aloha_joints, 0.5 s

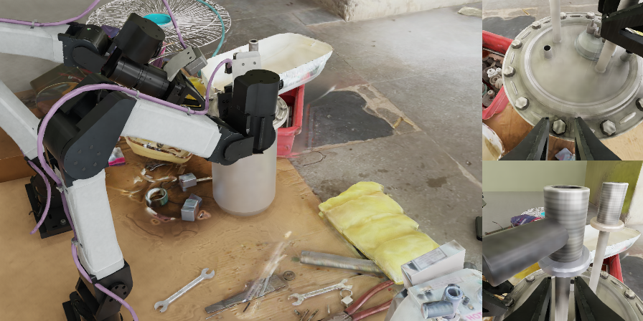R joints 10 87 53 28 -64 -8, 358 29 298, 27 96 -5, 96 -27 4, 17. L joints -28 57 50 -29 -16 -10, 299 79 253, 81 -13 -56, -17 -99 -1, 19. Camera -86 -905 859, 35 74 -58, 90 -44 0
[-0.496, 0.987, 0.869, -0.511, -0.278, -0.183, 0.22, 0.183, 1.527, 0.929, 0.485, -1.115, -0.142, 0.19]

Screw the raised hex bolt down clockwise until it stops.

[-0.680, 1.128, 0.987, -0.640, -0.704, -0.559, 0.22, 0.192, 1.529, 0.934, 0.474, -1.131, -0.159, 0.00]
